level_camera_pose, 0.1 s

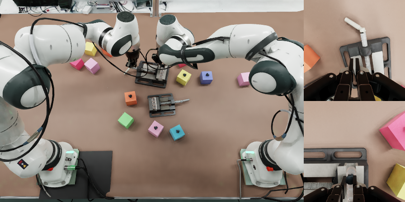R 53 956 592, -2 100 -2, 98 1 -20, 15. L -109 908 568, 0 100 0, 41 0 91, 7. Camera 1035, -1 93 36, 100 1 0
R513739398498600498598501480015 L473727392500600500541500591007

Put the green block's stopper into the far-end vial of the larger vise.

R513740398498600498598501480015 L473727392500600500541500591006
